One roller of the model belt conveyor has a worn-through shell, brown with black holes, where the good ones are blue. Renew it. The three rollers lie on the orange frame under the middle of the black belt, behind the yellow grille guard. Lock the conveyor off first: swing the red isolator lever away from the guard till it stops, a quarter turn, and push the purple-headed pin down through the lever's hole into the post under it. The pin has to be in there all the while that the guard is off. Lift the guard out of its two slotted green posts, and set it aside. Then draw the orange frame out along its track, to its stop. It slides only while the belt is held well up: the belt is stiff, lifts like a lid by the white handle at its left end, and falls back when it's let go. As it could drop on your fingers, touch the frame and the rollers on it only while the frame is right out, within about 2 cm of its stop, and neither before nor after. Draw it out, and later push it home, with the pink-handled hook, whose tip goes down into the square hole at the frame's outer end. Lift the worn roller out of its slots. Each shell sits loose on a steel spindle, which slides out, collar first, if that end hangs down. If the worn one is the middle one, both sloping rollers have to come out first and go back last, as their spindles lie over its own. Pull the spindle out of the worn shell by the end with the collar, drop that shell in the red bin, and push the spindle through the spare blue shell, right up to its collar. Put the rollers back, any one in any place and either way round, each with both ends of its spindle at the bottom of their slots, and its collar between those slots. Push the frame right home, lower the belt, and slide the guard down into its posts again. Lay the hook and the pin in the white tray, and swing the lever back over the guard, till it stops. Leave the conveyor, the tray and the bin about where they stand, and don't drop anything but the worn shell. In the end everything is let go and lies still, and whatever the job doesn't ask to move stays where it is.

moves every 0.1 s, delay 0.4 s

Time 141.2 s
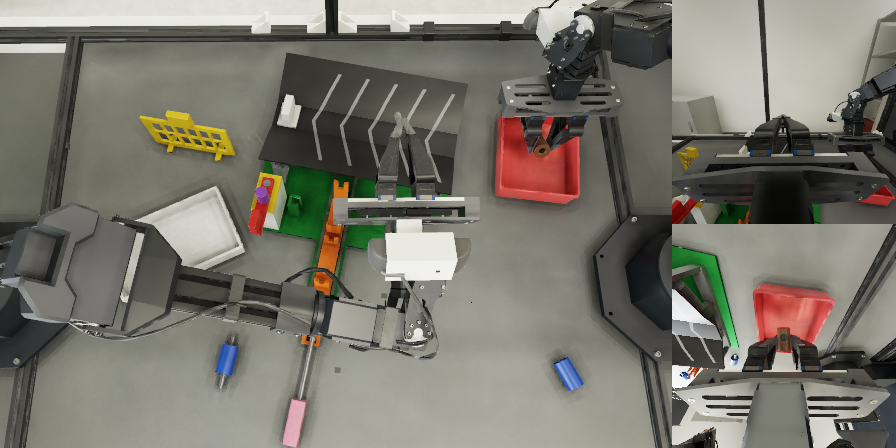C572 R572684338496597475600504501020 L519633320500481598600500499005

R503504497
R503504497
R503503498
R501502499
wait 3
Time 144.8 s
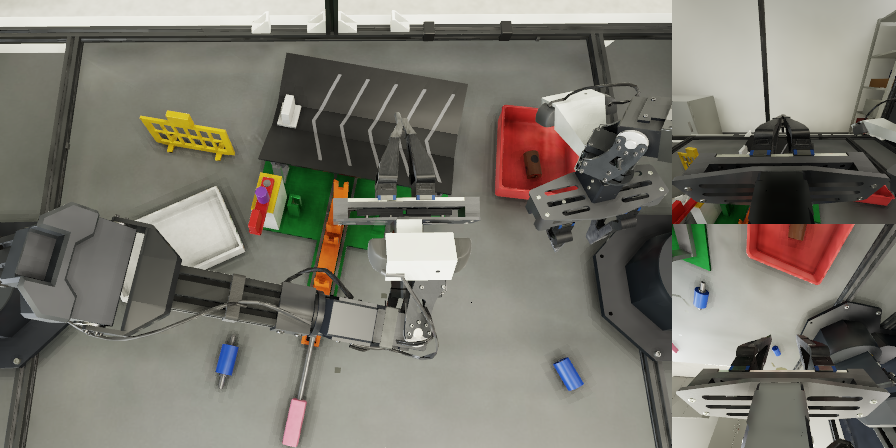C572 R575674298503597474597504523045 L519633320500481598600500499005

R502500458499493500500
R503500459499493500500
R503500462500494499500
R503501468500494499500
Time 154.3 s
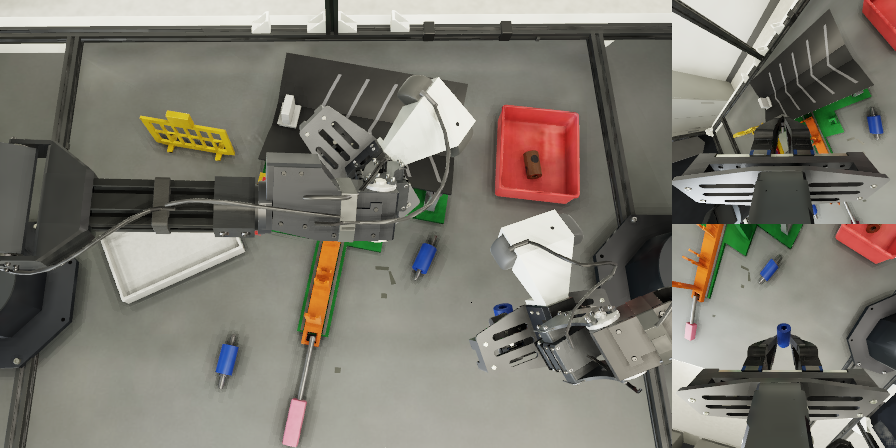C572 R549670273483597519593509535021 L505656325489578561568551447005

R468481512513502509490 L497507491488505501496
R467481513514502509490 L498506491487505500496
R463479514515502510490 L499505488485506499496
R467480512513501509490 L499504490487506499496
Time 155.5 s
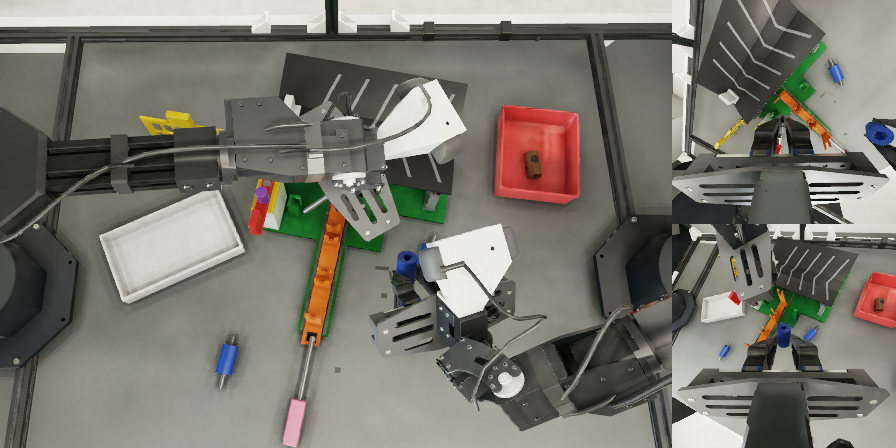C572 R518657287464570562592517534021 L504659313500598519549517414005

R496491503 L509490482484509488496
R497492503 L510488483484508486496
R497491503 L511486484485508485496
R496491503 L512483486486507484496
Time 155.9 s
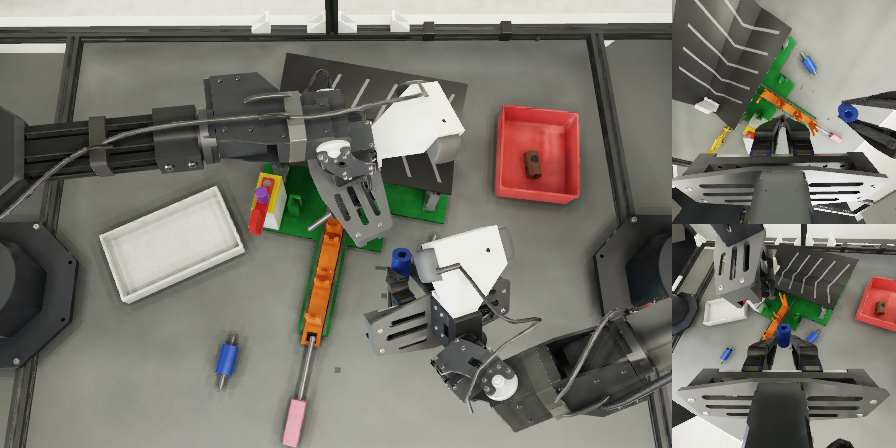C572 R517656287464568564592517534021 L505657306510599498538494408005

R496491503 L513482487487506483496
R497491503 L513480491487505481496
R497491503 L514479492488504481496
R497491503 L514478496489502480496
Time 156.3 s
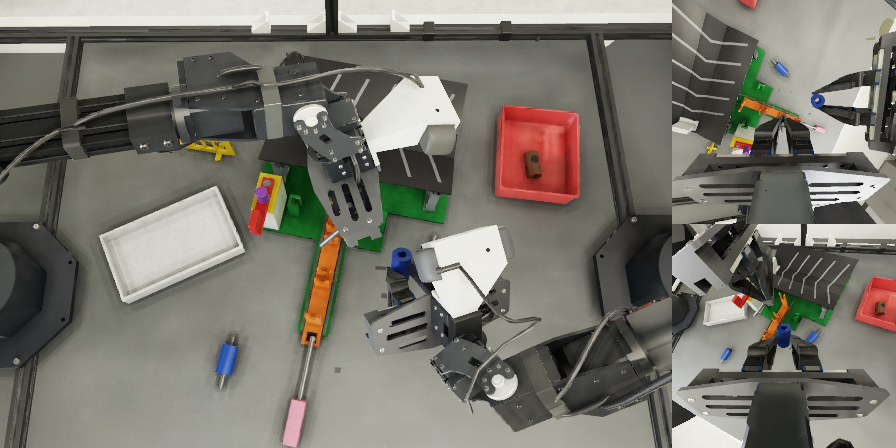C572 R517656287464568564592517534021 L509652300526594479523473407005

R496491503 L513477498490501480496
R496491503 L513477501491500479496
R497492502 L513476504492499479496
R497493502 L511477508493497479496
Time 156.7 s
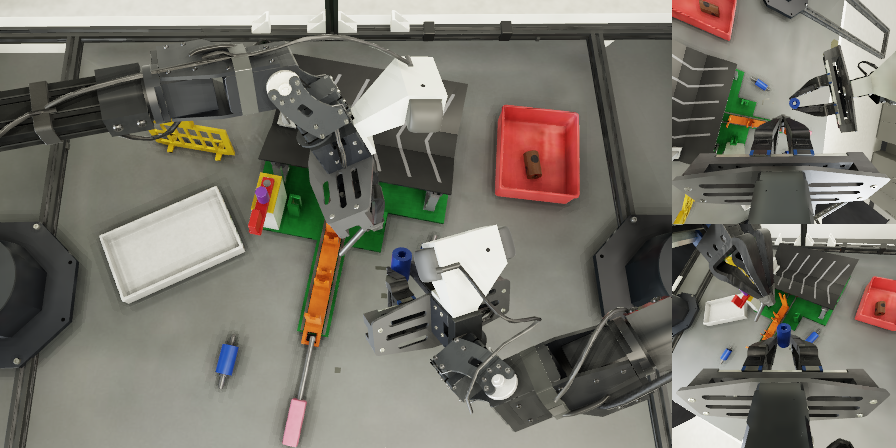C572 R517656287464568564592517534021 L513644297543583464507457410005

R497493502 L510478511494496479496
R498493502 L507487510496496486496
R498493502 L507488510496495486496
R498493502 L507490509496495485496
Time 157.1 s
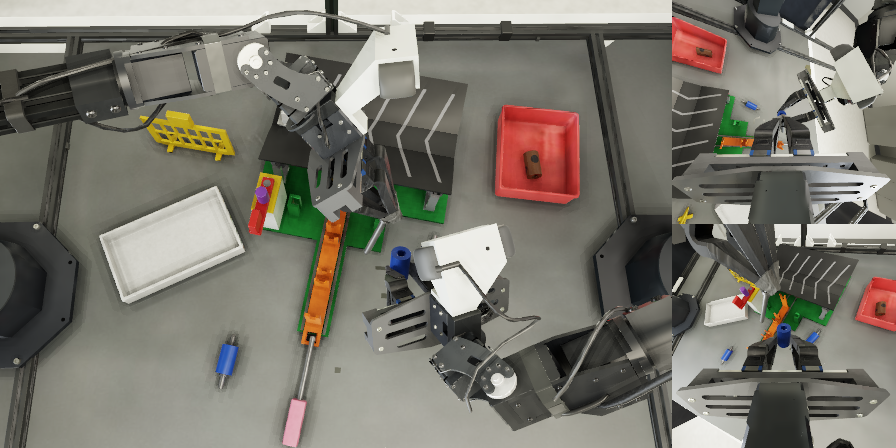C572 R516656287464568564592517534021 L516634297562565456492450414005

R498493502 L505493508496496488496
R498493502 L503503505496496494496
R498493502 L502509501497498498496
R498493502 L502512498
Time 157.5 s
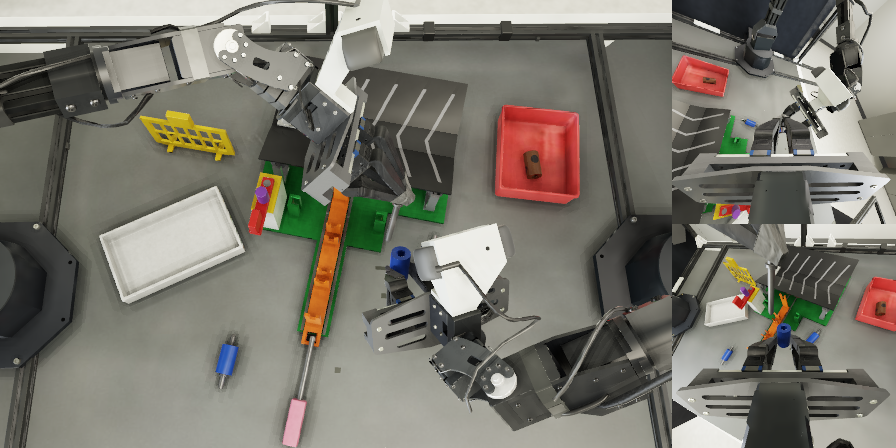C572 R516656287464568564592518534021 L518628299575549457484450415005

R498494502 L502512497
R499495501 L502513497498499500496
R499497500 L503513495
R499497500 L502514494
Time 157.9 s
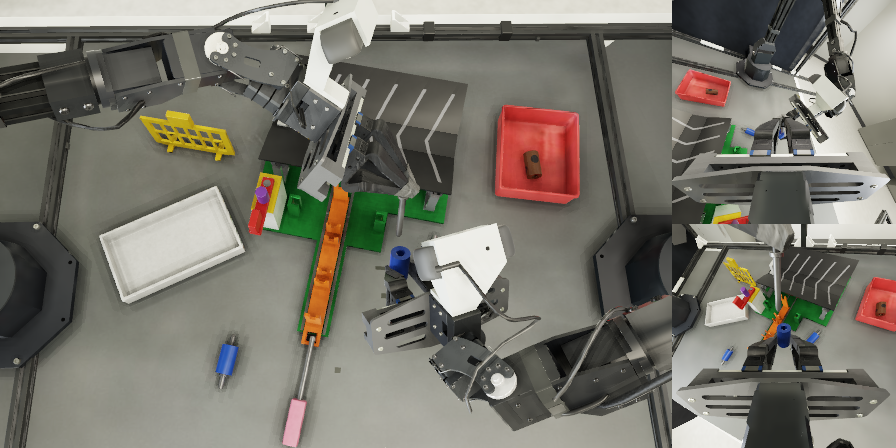C572 R516656287464568564592518534021 L519627300581542458481450415005

R500497500 L503511496
R500497500 L502509497
R500497500 L502508498
R500497500 L502508499
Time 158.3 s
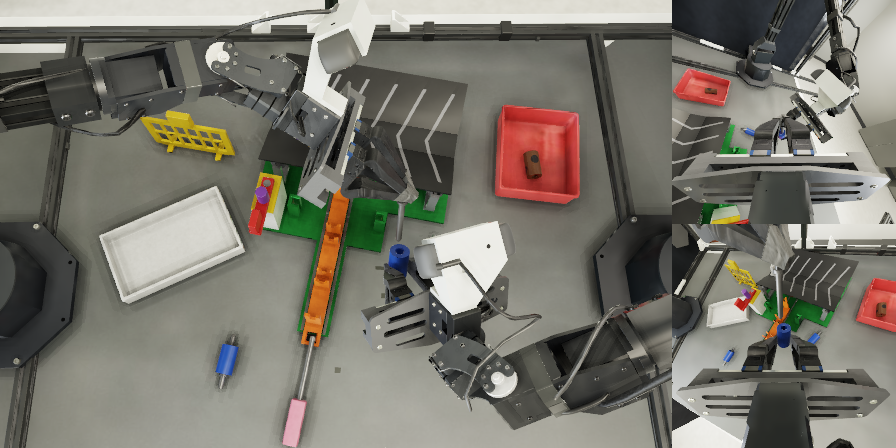C572 R516655288463568564592518534021 L519629299581541458481450415005

R500498500 L502508499
R500498500 L502508499
R500498500 L502508499
R500498500 L502507499
R500498500 L502507499
R500498500 L502507499
R500498500 L502507499
L502507499
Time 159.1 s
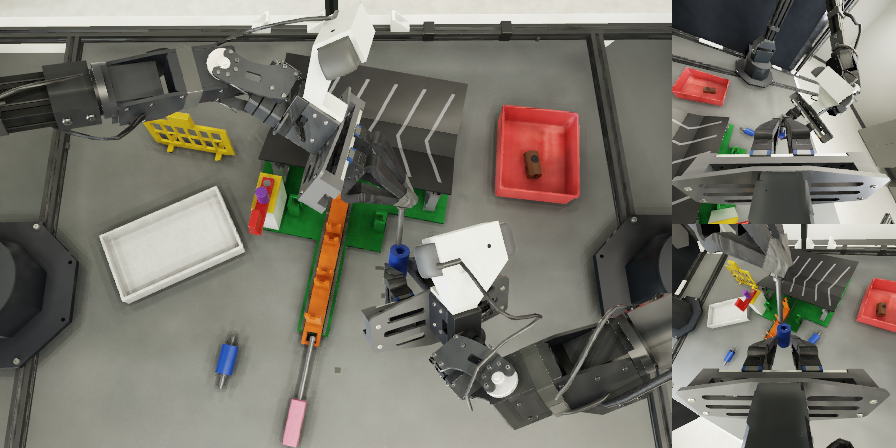C572 R516655288463568564592519534021 L519629299581541458481450415005

L502508500
L502505500
L501502500
hold
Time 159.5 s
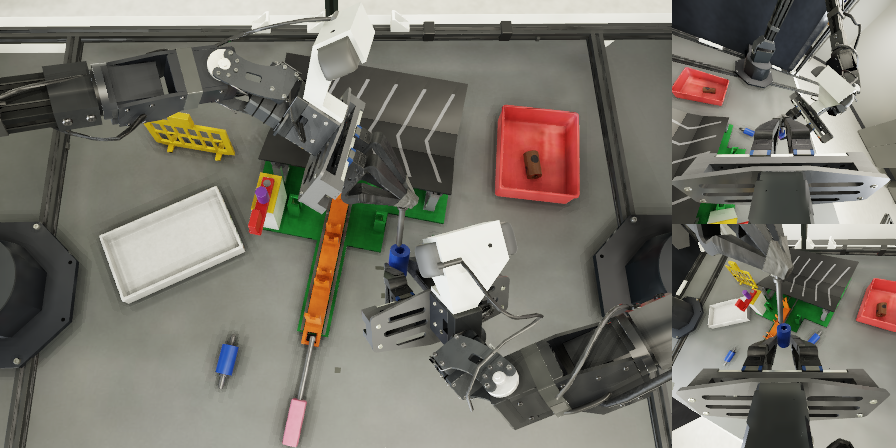C572 R516654288463567564592519534021 L519630299581540458482450416005

hold
hold
hold
hold
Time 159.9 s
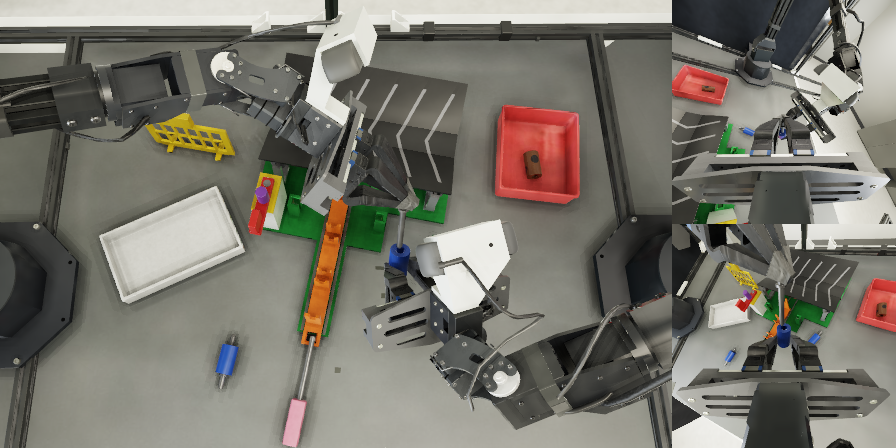C572 R516654288463567564592519534021 L519631298581541458482449416005

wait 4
L501499500
L502498499
L503496498500500501496
L503495497
L504494497501501501496
L503497498
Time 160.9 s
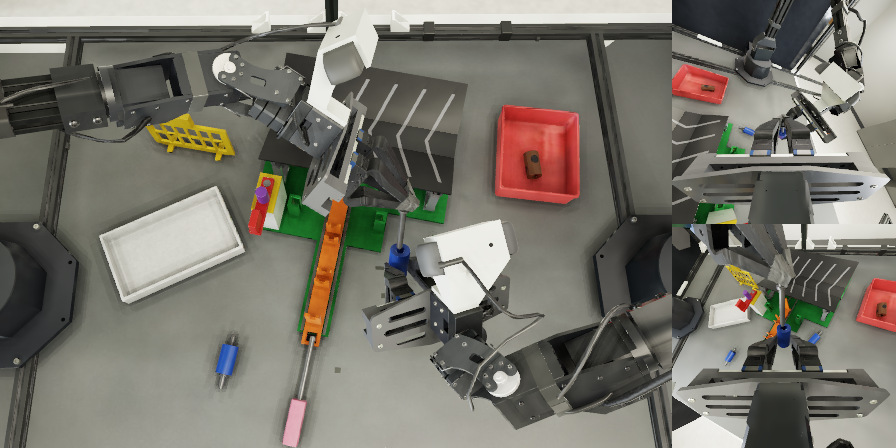C572 R516654288463567564592519533021 L519631298581541458482449416005

L502498499
L501498500
L501497500
L501497500
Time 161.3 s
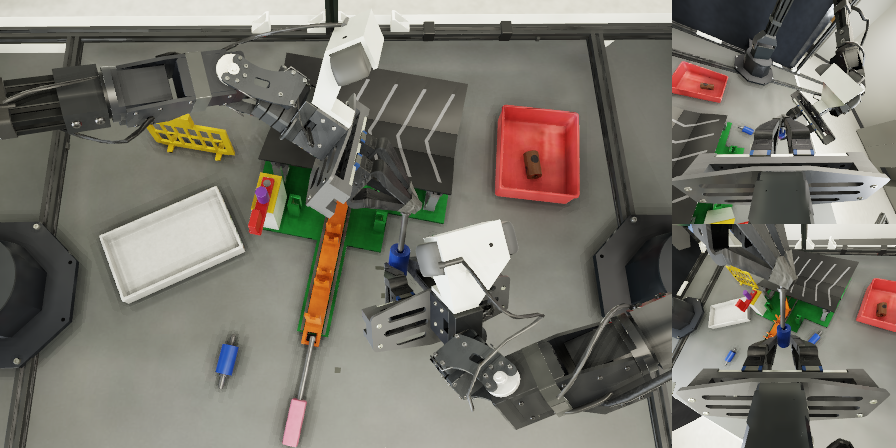C572 R516654288463567564592519533021 L520631298580543458483448416005

L501497500
L501497500
L501497500
hold
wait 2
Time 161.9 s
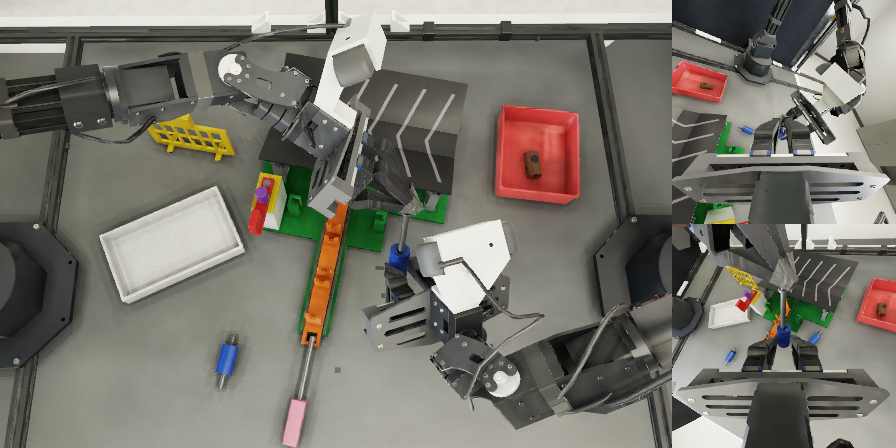C572 R516654288463567564592519533021 L520631298580543457483448416005

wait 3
L500500500
L500501501
L500502501
L499503501
L499503502
L499504502
L498506502
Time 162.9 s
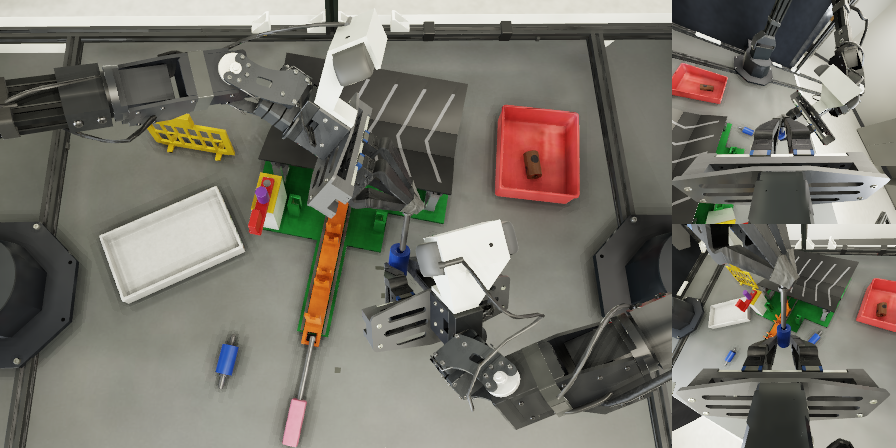C572 R516654288463567564592519533021 L520631298580543457482449416005

L498506503
L497507503
L497508502
L497509503
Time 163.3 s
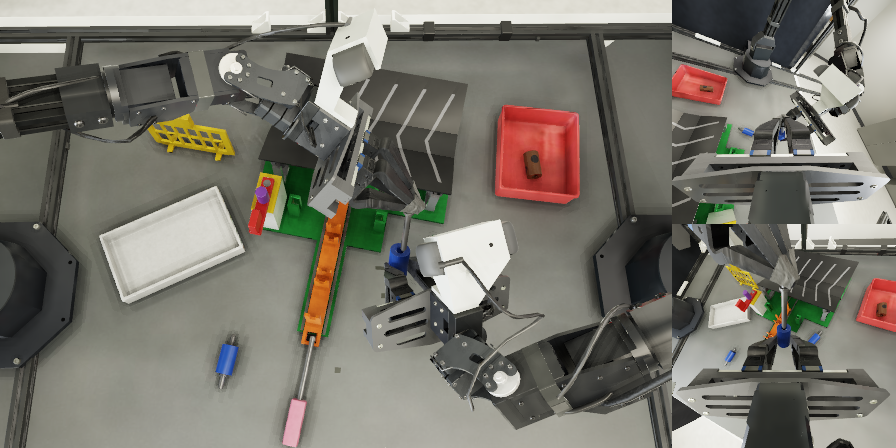C572 R516654288463567564592519533021 L521631297580542457482449416005

L497509502
L497509501
L497510500
L498510499
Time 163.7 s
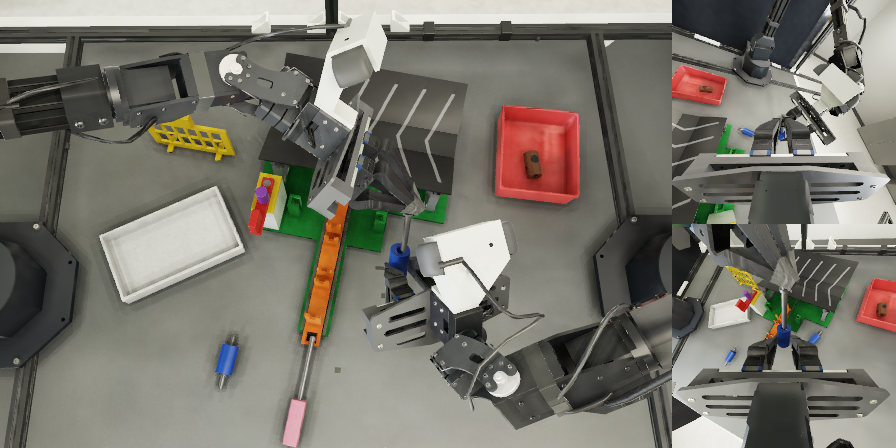C572 R516654288463567564592519533021 L521631297580542457481449416005

L498508499
L498508499
L498507499
L498507499
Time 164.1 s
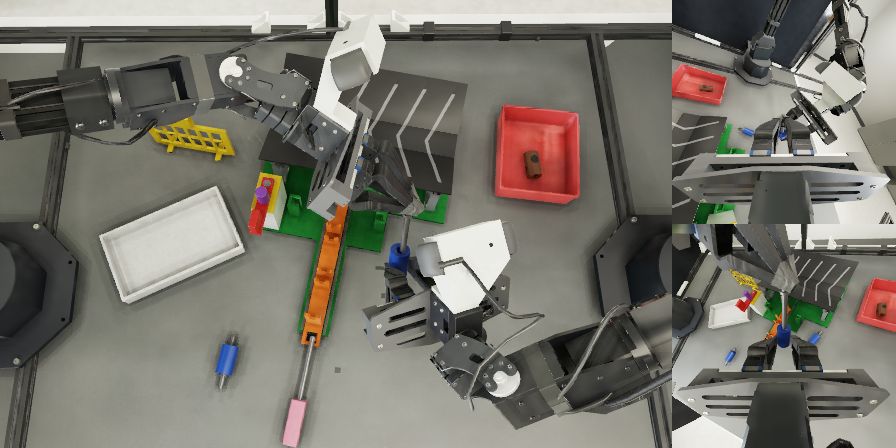C572 R516654288463567564592519533021 L520632297580542457481449416005

L498507499
L498507499
L498507499
L498507498
L498504499
L499502500
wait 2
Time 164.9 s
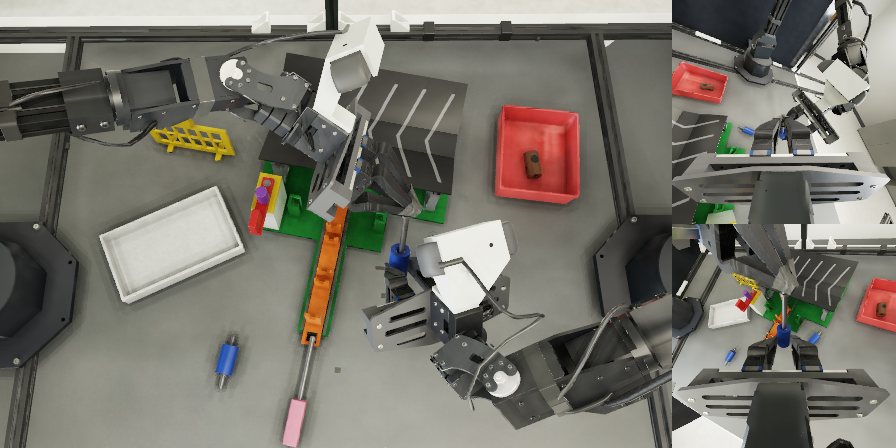C572 R516654288463567564592519533021 L520633297580542458482449416005

L499501500500500500509
L500502499
L500503499
L500505498
L500506497
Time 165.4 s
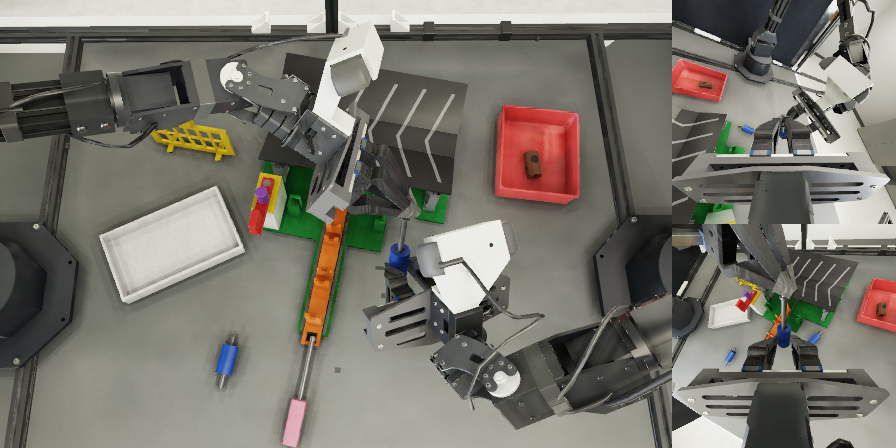C572 R516654288463567564592519534021 L520634297580543457483449416005

L499507496
L499509496
L499508495
L499509495
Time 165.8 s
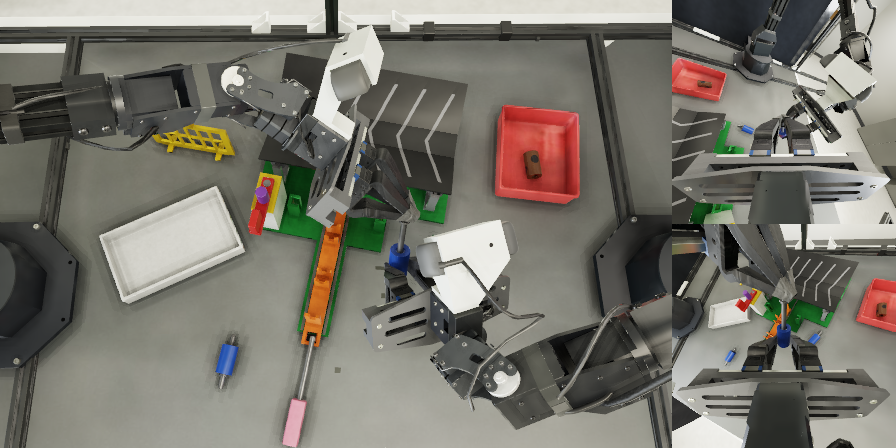C572 R516654288463567564592519534021 L520635296580543457482449416005

L499510495
L500510495
L500510496
L499509496
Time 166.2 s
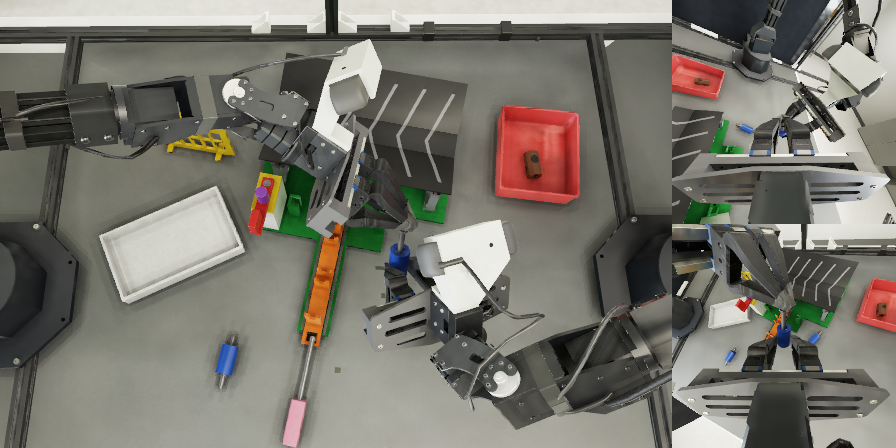C572 R516654288463567564592519534021 L520638295580542457482449416005

L499508496
L500506497
L500506498
L499507497
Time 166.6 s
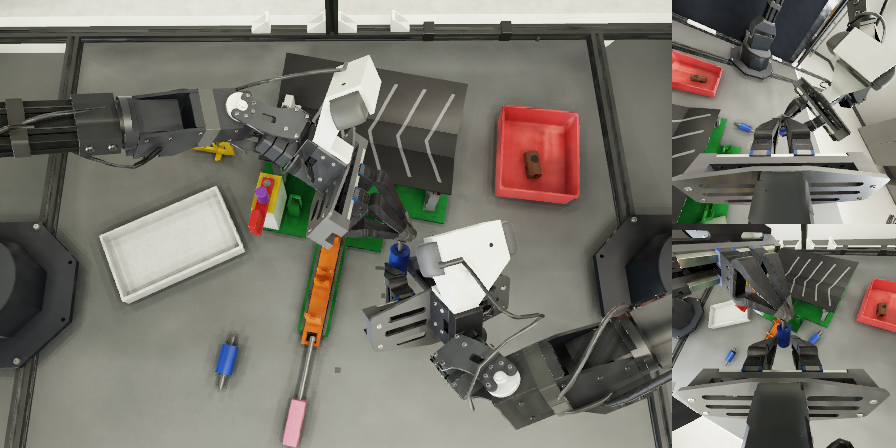C572 R516654288463567564592519534021 L520641293580543457482449416005

L499506497
L499503498
L500502500
L499502499
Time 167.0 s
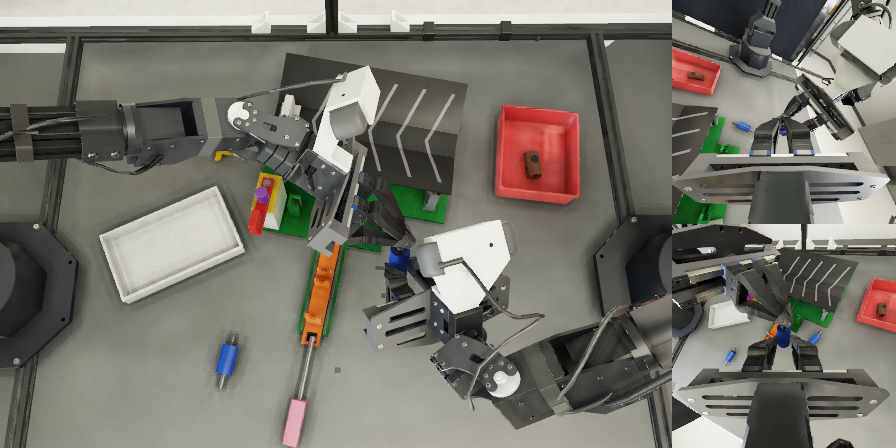C572 R516654288463567564592519534021 L520643292580542457482449416005

L499502499
L499502499
L499502499
L499502499
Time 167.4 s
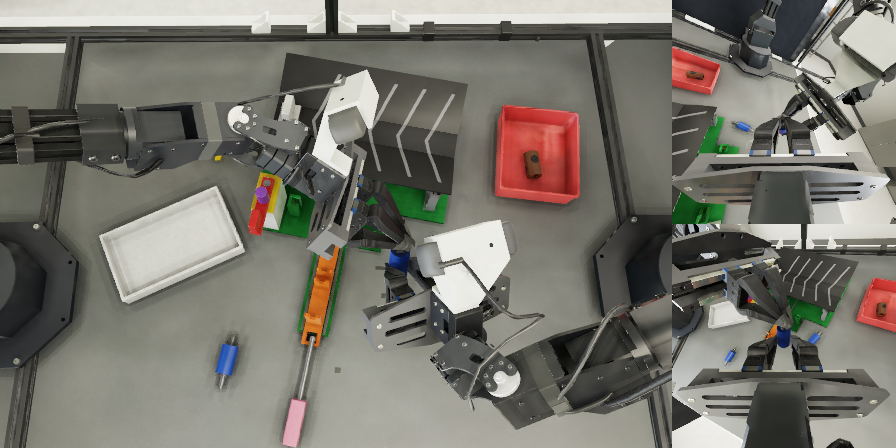C572 R516654288463568564592519533021 L520644291580542458483449416005

L499502499
L499502499
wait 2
L500501499500501500515
L500501500500500500515
L501499501500500500509
L501497501
L501497501
L501497501
L501497501
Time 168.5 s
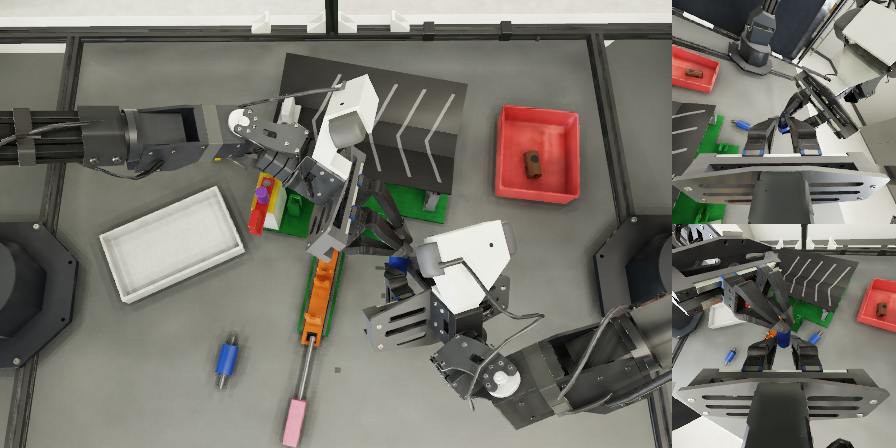C572 R516654288463567564592519534021 L519645291580543457482449416018

L501496501
L501497501
L498493504
L494491506
L486483512
L478476517
L473480515499493504525
L470490508498487509525
L472501497498485512513
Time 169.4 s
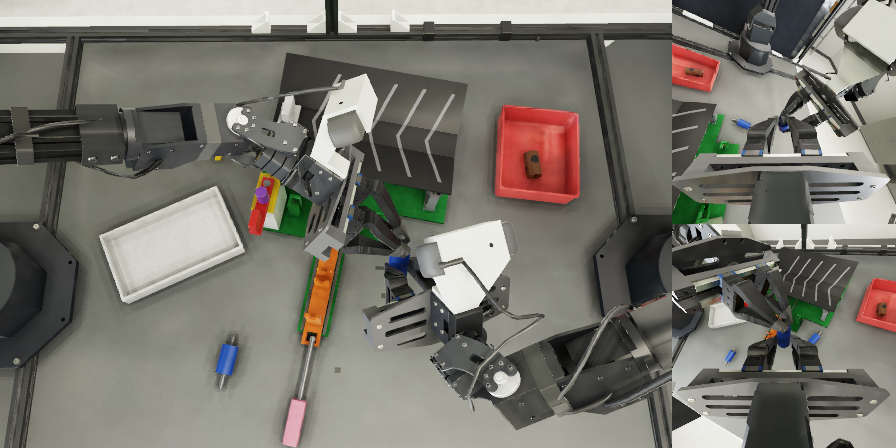C572 R516654288463567564592519534021 L518645291579544457482449416019

L475508489499485514500
L477512486499485515500
L477512486500486514500
L478513488500486514500
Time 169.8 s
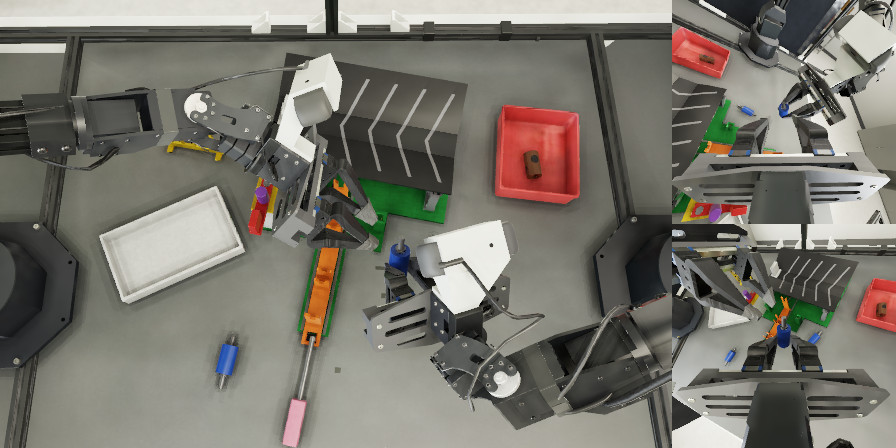C572 R516654288463567564592519534021 L509643294578550462495445416042

L478513489500486514500
R498494501498501500490 L478513488501486514500
R497490501496501499490 L478514488501486514500
R492476504490503498490 L479514489501487514500
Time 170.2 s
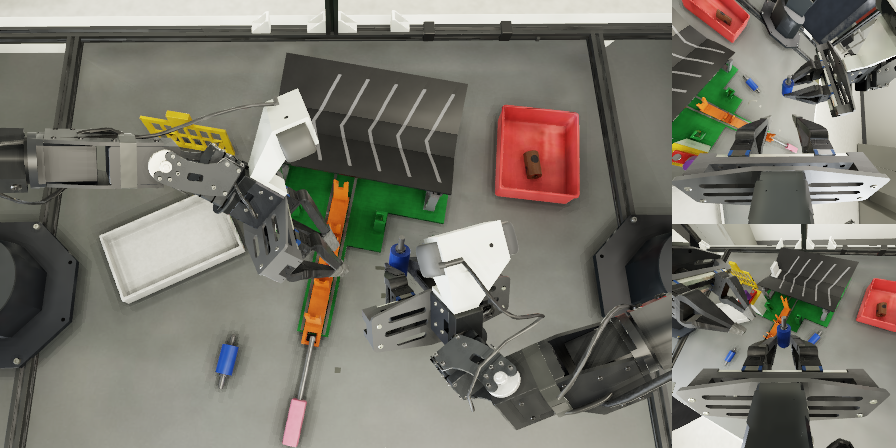C572 R516654288463567564592519534021 L500649288571565474523444421043

R490465505486505498490 L479514489501487514500
R491470506488505499490 L487507494501491509500
R491473505486506498490 L486509493500491510500
R489474504483506497490 L483512492499488513500
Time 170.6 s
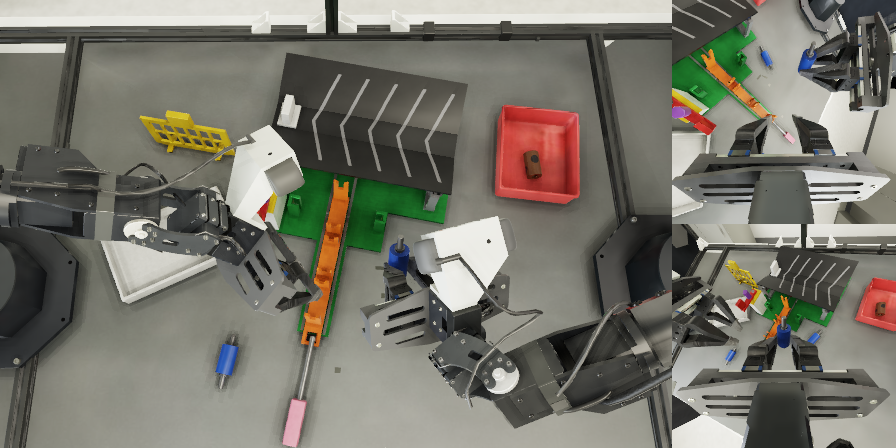C572 R515653288464570562593519533021 L492655282561578485549449429043

R486479505480507497490 L479515488499486515500
R485488506479507496490 L479516485499486516500
R485498505479507496490 L481516485498485516500
R484502505479507496490 L482515486498485515500
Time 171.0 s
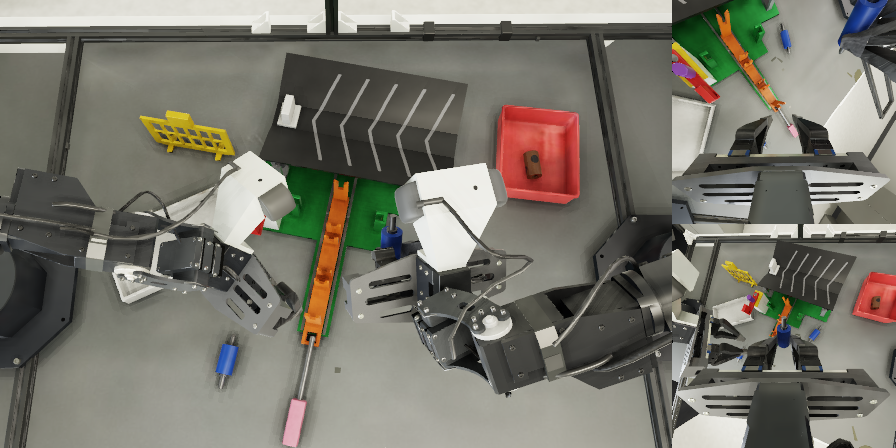C572 R513643290470580552595520524021 L485660278549587492565457437043

R484510505479506496490 L482515486498485515500
R484513504479506496490 L482515486498484515500
R484520504478506496490 L482515485497484516500
R484525504479506496490 L482515484497484516500
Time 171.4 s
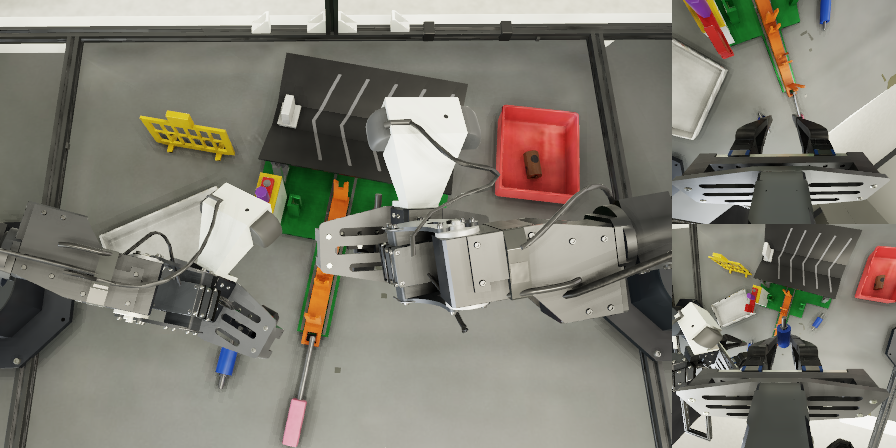C572 R508639292478592533597520511021 L476667272531595497583472452043

R484532504479506497490 L486519487498487513500
R484536504480506497490 L490524490499490509500
R488528503486504498490 L496520495499493505500
R489529501488503499490 L498512499499496503500
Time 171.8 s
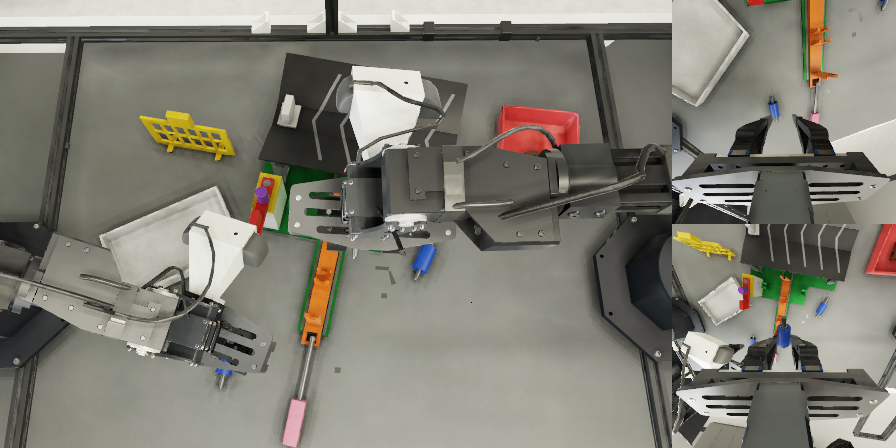C572 R504645294485598511599515498021 L468674267511599498594489469043

R489532500488503500490 L500505501500497501500
R490539501487504499490 L501501502
R495528502491503498490 L501501502
R497526501493502498490 L501501502
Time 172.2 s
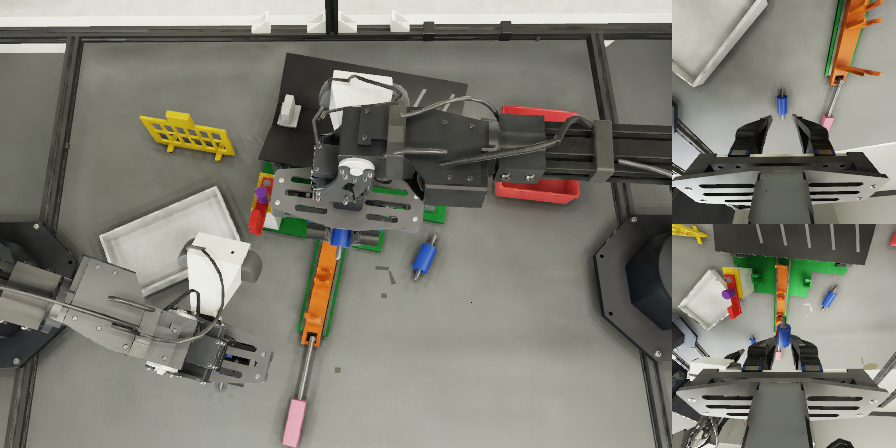C572 R500657296490599492599509489021 L464681263501600497598499478043

R497525499494502499490 L501501502
R497527499494502499490 L501501502
R497522500494502499490 L501501502
R498515500496501499490 L501500502
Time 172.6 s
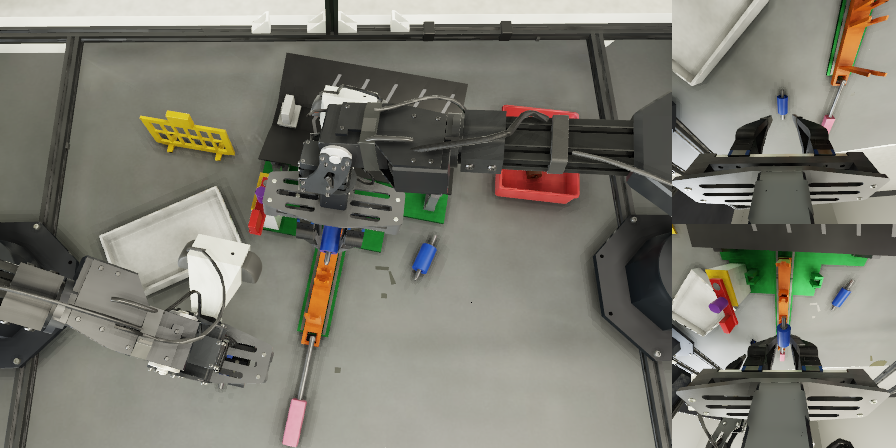C572 R497668297491598481599506485021 L464681263500600496598499479043

R499513499 L501501502
R500511499 L501500502
R500511498 L501501502
R501511498 L501501502
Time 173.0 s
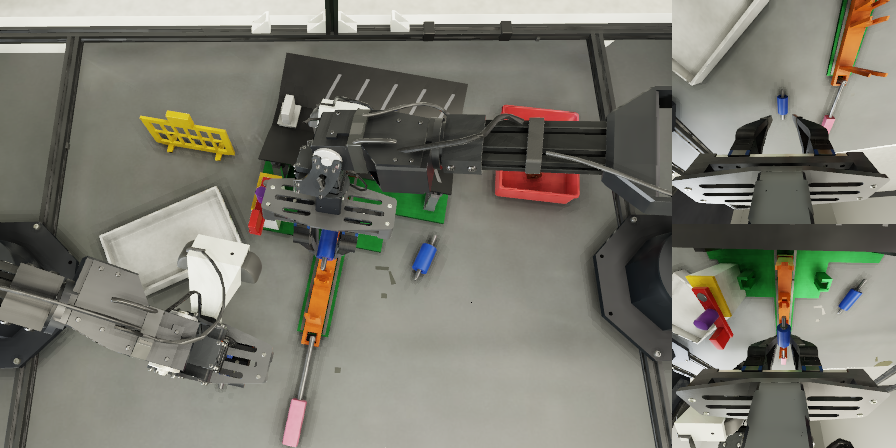C572 R496675297492597476598504483021 L464681263500600497598499479043

R501511498 L501501502
R501511498 L501500502
R500510498 L501500502
R500506498 L501500502
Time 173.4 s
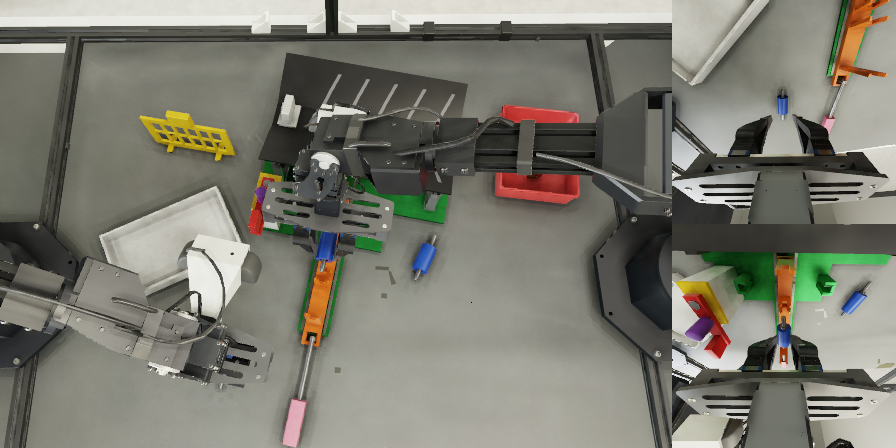C572 R496679297492597475598504483021 L464681263500600497598499479043

R501504498 L501500502
R501502498 L501500502
R501502498
R501502498
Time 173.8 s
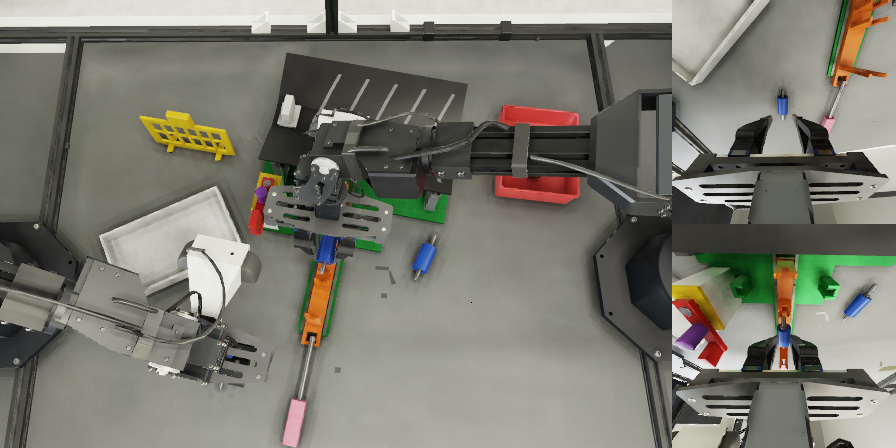C572 R496682297492597475598504483021 L464681263500600497598499479043

R500501498
R500501498
R500501498
R500501498
R500501498
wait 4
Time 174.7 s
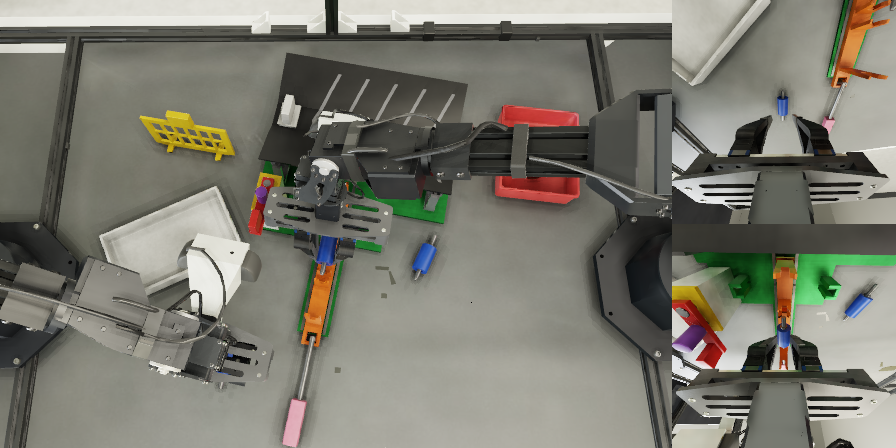C572 R496682297492596475598504483021 L464681263500600497598499480043

hold
L501502499
R500501501 L500505500
R500503500 L500512501
R500504499 L500518502
R500504499 L498521503
R500504499 L496522503
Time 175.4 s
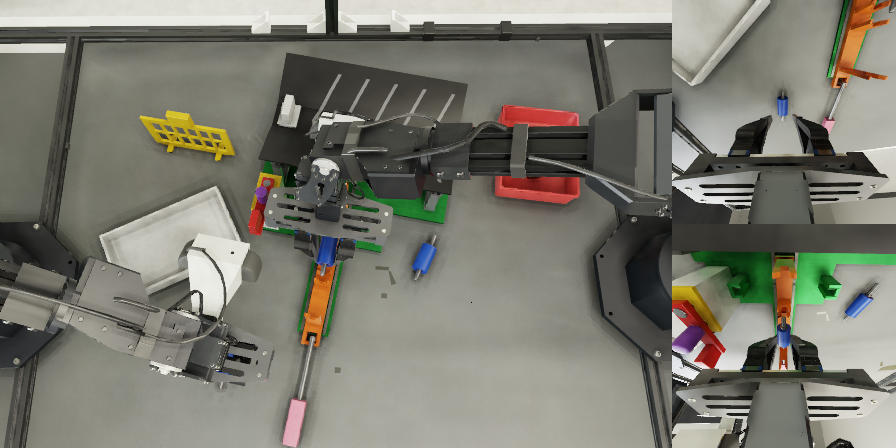C572 R496683297492596474598504483021 L464682263500600497598499480043

R499504499 L495520502
R499504499 L495518502
R499503499 L495512502
R499503498 L495507501
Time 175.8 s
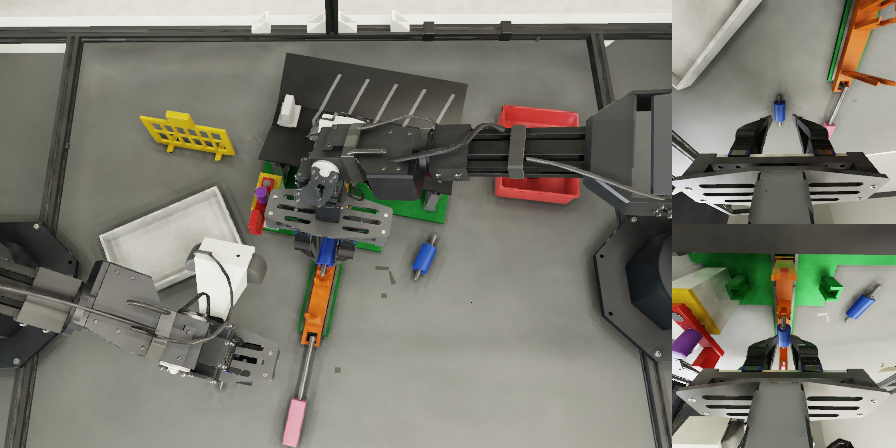C572 R496684297492596474598504483021 L465687264501600497598498480043

R500503497 L496504501
R500502497 L495503501
R500502497 L495503501
R500501497 L495503501
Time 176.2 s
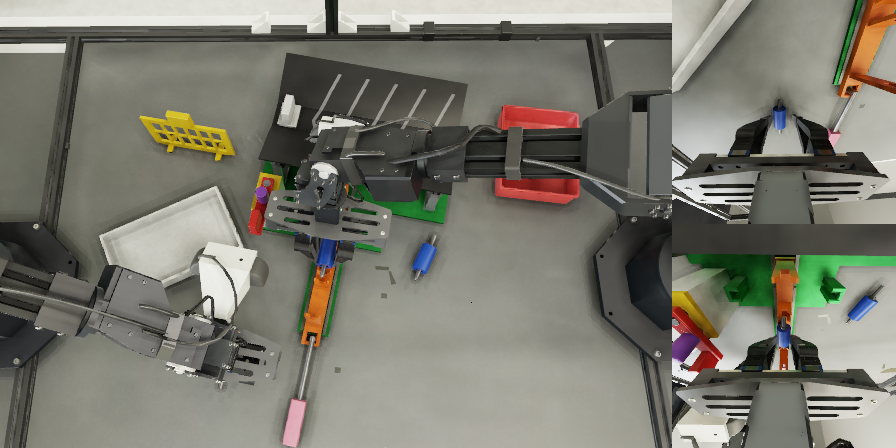C572 R496685297492596474598504483021 L465691264501600497598498481043

R500502497 L495502501
R500502497 L495503501
R500503497 L495503501
R500504498 L495502501
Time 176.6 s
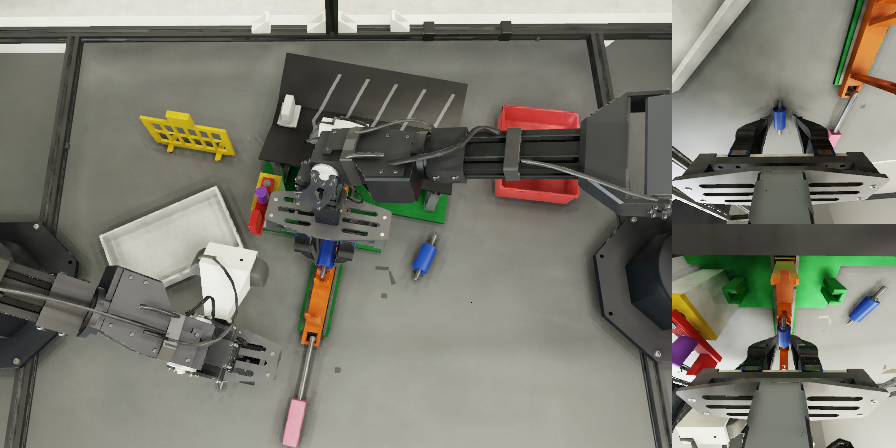C572 R496686297492596474598504482021 L465692264501600497598498481043

R500506498 L495503501
R499507498 L495502501
R500507498 L495502501
R500507498 L495502501
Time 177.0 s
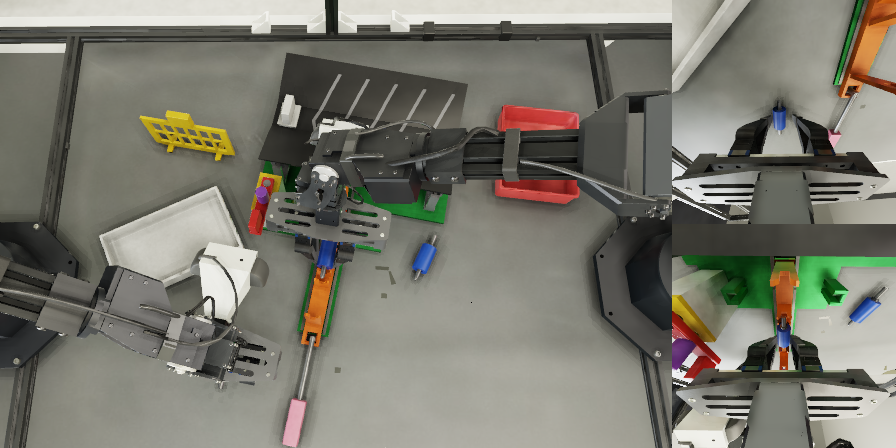C572 R496687297492596474598504482021 L465692264501600497598498481043

R500504498 L495502501
R500502498 L495502501
R500501498 L496502501
L498501501
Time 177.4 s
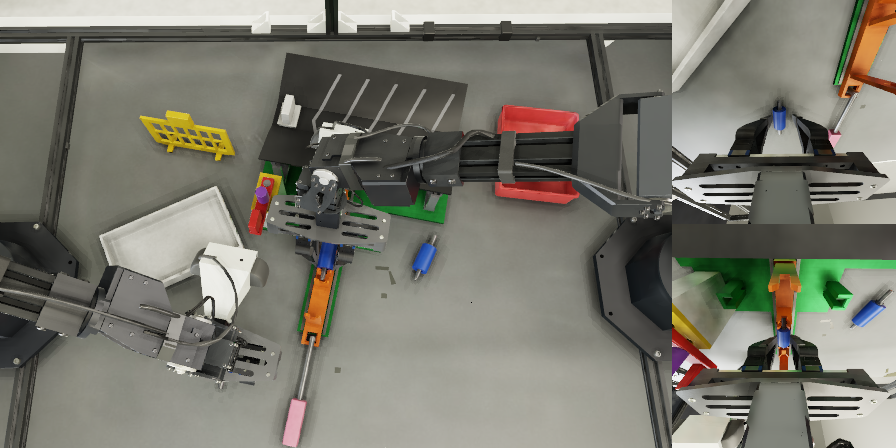C572 R496690297492596474598504482021 L465692264501600497598498481043

hold
hold
R500501498
hold
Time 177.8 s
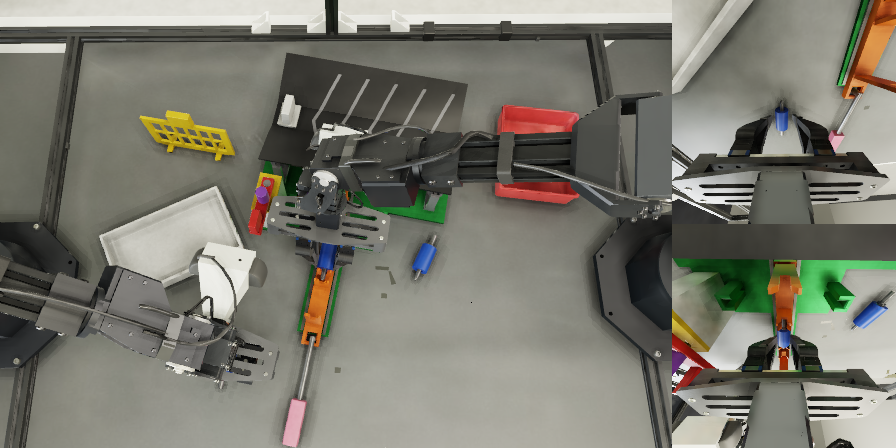C572 R496690297492596474598504482021 L464692264500600497598499480043

hold
R500501499500500500520 L500499500500499500460
R500501499500500500520 L500499500500499500460
R500501499500500500516 L500499500500499500471
L501499500500499500480
L501499500500499500480
R500498499 L501499500500499500480
